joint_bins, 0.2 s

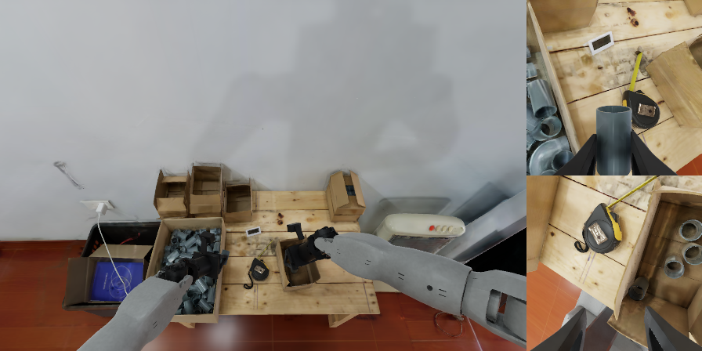R joints -35 -35 81 78 -88 -39 -13, 461 -43 192, 5 41 -91, 39 -85 -37, 45. L joints -4 35 -31 -81 45 21 10, 473 198 185, 52 -48 -71, -35 -88 33, 26. Torso joints -30. Base. Camera 159 60 1084, 60 -1 -80, 0 -100 1

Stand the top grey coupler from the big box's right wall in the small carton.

118 126 143 126 146 135 178 132 124 131 113 119 94 98 117 54 128 128 128 128
